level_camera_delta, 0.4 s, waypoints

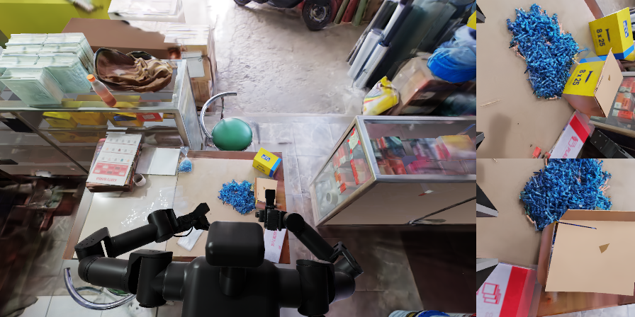R 148 1212 336, -6 94 33, 100 8 -4, 44. L -110 1220 332, 63 68 37, 51 0 -86, 101. Camera 1361, 1 88 48, 100 -2 0

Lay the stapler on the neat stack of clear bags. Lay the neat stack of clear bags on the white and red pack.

R486569406463516496508 L376575418497444502505
